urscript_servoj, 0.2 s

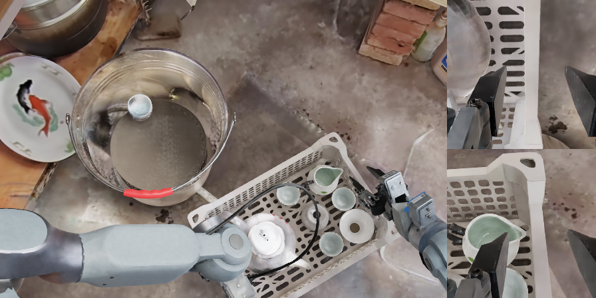R joints -101 59 35 97 25 -7 -11, 351 -350 138, 77 15 -62, 19 -98 0, 46. L joints -10 -72 95 -105 22 21 58, 262 12 141, 4 0 -100, -19 98 0, 45. Camera 122 52 1444, 28 -10 -95, -32 -95 0
servoj([-1.7545, 1.0333, 0.6129, 1.6983, 0.4305, -0.1208, -0.1924]) # right
rq_move(139) # right
servoj([-0.1666, -1.2613, 1.6541, -1.8255, 0.3816, 0.3672, 1.0108]) # left
rq_move(142) # left

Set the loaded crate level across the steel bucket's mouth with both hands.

servoj([-1.7544, 1.0353, 0.6128, 1.6989, 0.4269, -0.1204, -0.1933]) # right
rq_move(140) # right
servoj([-0.1587, -1.2622, 1.6570, -1.8225, 0.3866, 0.3680, 1.0106]) # left
rq_move(141) # left
